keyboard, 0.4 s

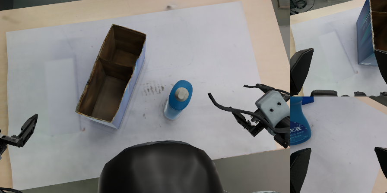R 251 632 139, -46 56 69, 77 -14 63, 82. L -270 536 87, 24 57 79, 96 -4 -26, 82. Camera 798, 0 97 22, 100 0 0

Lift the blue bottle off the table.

R> a40 f27 s10 i7 q1 j5
